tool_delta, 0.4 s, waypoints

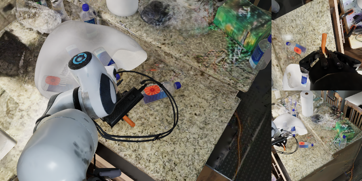R -47 914 460, 29 96 1, -72 22 -66, 18. Camera 1061, 0 85 53, 100 0 0

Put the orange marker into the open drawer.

R516585520508505468482
